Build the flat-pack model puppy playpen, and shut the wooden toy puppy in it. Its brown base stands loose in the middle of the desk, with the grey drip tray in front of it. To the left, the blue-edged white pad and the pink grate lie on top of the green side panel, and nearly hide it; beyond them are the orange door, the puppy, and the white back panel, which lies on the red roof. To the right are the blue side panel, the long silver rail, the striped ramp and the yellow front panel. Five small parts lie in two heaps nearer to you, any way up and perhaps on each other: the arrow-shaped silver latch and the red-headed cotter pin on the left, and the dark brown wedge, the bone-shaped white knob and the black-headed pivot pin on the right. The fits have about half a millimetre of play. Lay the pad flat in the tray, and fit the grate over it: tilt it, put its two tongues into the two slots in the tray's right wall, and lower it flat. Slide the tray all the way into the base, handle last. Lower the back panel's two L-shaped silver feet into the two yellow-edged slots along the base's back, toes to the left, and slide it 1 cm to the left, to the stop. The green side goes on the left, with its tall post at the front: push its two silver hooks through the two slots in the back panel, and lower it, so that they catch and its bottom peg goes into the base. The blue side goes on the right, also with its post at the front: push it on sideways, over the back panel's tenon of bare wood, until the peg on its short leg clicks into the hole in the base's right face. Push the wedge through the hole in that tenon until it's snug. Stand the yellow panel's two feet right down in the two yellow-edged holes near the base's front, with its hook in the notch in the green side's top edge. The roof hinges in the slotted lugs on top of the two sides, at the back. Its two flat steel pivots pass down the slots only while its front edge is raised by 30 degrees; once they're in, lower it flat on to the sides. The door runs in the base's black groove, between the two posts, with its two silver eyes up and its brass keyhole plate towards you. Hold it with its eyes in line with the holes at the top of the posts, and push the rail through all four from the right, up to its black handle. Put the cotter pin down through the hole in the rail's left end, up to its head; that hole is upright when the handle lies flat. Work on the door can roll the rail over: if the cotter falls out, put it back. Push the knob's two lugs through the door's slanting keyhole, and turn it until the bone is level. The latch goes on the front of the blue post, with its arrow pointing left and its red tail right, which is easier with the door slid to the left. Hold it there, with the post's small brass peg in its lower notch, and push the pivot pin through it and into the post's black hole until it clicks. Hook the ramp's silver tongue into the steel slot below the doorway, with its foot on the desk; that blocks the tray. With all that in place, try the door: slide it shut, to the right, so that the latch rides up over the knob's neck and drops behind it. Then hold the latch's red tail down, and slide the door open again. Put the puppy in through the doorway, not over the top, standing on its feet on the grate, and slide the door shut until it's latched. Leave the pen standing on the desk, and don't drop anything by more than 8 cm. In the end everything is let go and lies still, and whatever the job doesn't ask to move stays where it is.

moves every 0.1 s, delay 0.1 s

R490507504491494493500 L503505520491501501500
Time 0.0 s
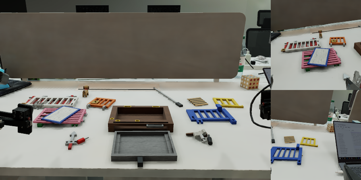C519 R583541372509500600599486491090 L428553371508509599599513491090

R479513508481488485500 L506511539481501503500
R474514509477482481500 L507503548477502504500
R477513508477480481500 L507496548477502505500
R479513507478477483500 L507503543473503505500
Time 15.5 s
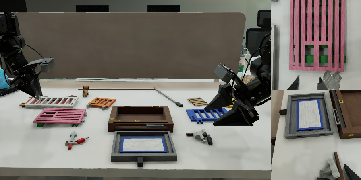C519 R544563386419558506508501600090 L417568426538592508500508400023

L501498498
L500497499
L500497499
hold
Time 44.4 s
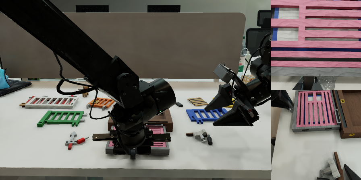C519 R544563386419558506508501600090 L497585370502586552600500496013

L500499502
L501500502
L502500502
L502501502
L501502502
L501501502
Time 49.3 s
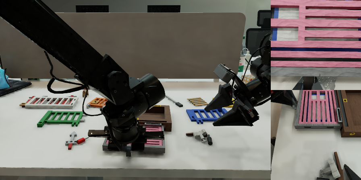C519 R544563386419558506508501600090 L494585372505586550600499491013

hold
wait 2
L500500498
L499499495
L499499495
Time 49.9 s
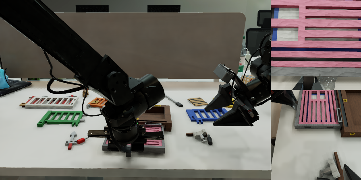C519 R544563386419558506508501600090 L494585372505586550600499490013

L498499499
L497500503
L498500503
L499500502
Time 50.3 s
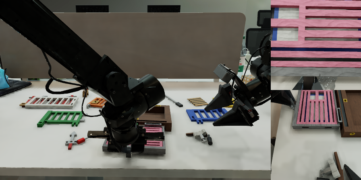C519 R544563386419558506508501600090 L494585371506586550599499490013

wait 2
L499500502501500501490
L498501503
L498500503
L499501502
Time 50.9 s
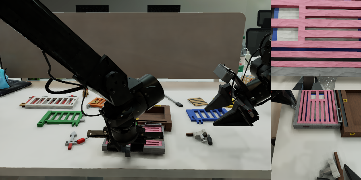C519 R544563386419558506508501600090 L494585372506586551599500490013

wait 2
L499501501501500501490
hold
L499501501
L499501502
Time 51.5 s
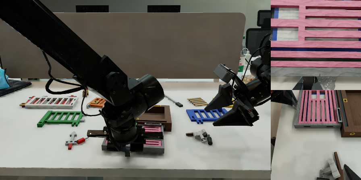C519 R544563386419558506508501600090 L493585372505586551599500490013

L499500502
L500499501
L500500502
L501501502
L500501503
L500500503
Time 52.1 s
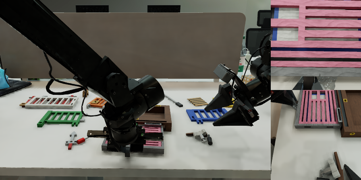C519 R544563386419558506508501600090 L493585373505586551599501490013

L501499503
L501498503
L501498506
L500500500
L500500500
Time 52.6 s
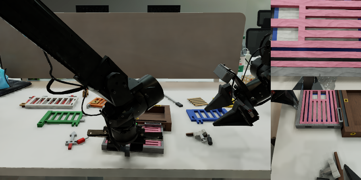C519 R544563386419558506508501600090 L493585373505586551599501489013

hold
hold
hold
L500499496
L500499493
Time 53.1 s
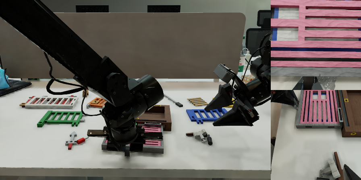C519 R544563386419558506508501600090 L493585373505586551599501489013

L499499494
L499499497
L499499500
hold
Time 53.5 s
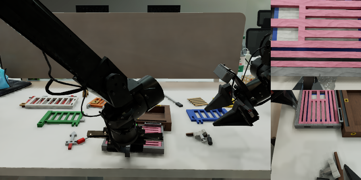C519 R544563386419558506508501600090 L493585372505585552599501490013

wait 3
L499499500499500500490
L499498501
L500498502
L501499502
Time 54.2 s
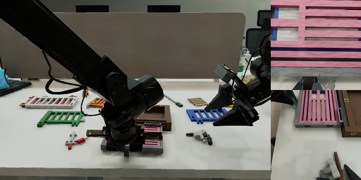C519 R544563386419558506508501600090 L493585373504586551600501490013

hold
L502499501
L503500502
L503501502
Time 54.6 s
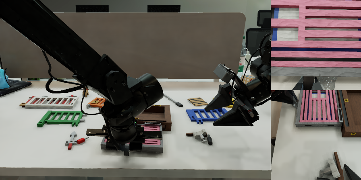C519 R544563386419558506508501600090 L493585373504586551600501490013

L503501502
L502502502
L502501502
L502500502
